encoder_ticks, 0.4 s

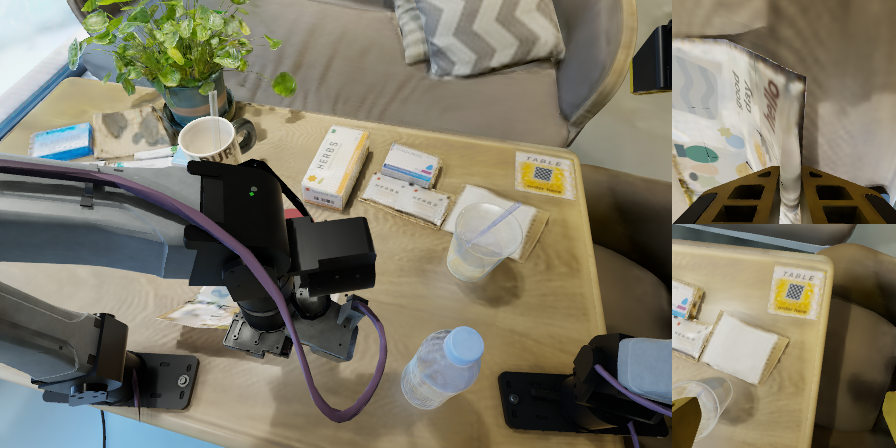R joints -13 77 97 -85 -6 -10, 268 -352 300, 45 1 -89, -1 -100 -2, 94. L joints -77 84 59 -68 0 24, 53 89 88, -1 5 -100, -98 19 2, 8. Camera -82 0 551, 54 4 -84, 5 -100 -2
1902,2918,3152,1086,1976,1931,94,1177,3004,2716,1279,2047,2326,8

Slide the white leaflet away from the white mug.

1902,2918,3152,1086,1976,1931,94,1114,3022,2579,1454,2051,2286,0
